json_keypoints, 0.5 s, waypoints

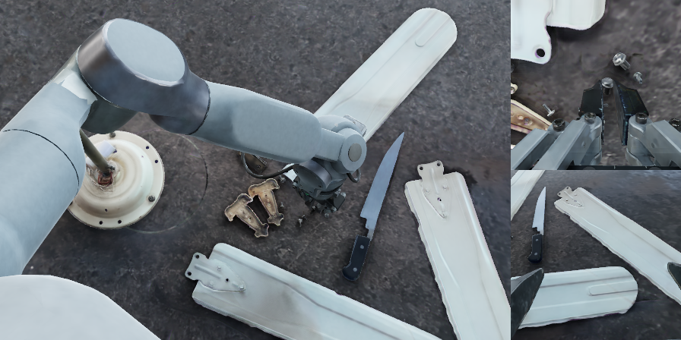R 289 -200 208, 79 15 -60, 16 -99 -3, 101. L 462 112 13, -1 0 -100, 4 -100 0, 10. Camera 111 -15 1172, 28 21 -94, 60 -80 0
{"right": {"points": [195.1, -217.9, 279.7, 279.5, -140.5, 209.2, 299.2, -260.2, 205.8]}, "left": {"points": [463.1, 112.3, 133.4, 463.1, 97.1, 13.4, 461.8, 126.9, 13.3]}}

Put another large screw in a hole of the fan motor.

{"left": {"points": [441.6, 127.4, 155.9, 455.0, 113.4, 37.0, 454.3, 133.4, 36.3]}}
